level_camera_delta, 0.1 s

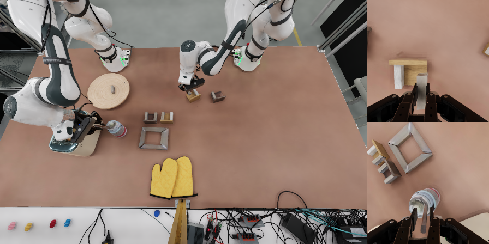R -451 730 250, 25 96 13, -54 25 -80, 26. L 23 843 542, 2 100 -4, -88 0 -47, 17. Camera 931, -1 94 35, 100 1 0

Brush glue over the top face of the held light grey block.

R500499501500500500518 L503515497500502500483
